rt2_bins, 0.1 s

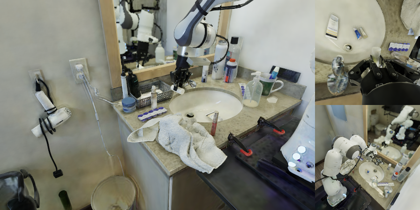R 579 64 83, 1 21 -98, -10 97 21, 29. Camera -99 622 503, 72 -46 -51, -54 -84 -1

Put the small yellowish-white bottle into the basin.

0 122 120 122 125 128 127 254
